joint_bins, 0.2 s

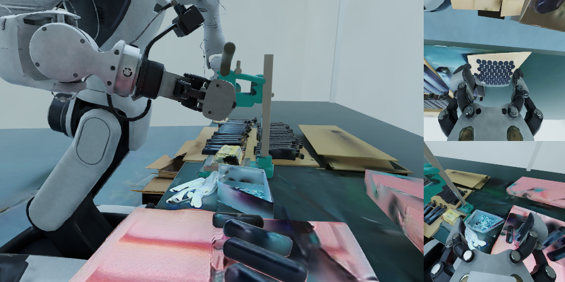R joints -120 -60 131 -105 -47 -48 16, 352 -441 216, 88 38 -28, 39 -92 -1, 120. L joints -25 -44 107 -85 131 17 8, 241 560 42, -1 0 -100, -10 100 0, 81. Camera 390 -927 268, -12 96 -25, 99 12 0

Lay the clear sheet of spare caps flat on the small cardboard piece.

128 128 128 128 128 128 128 255 128 130 128 128 127 127 127 138
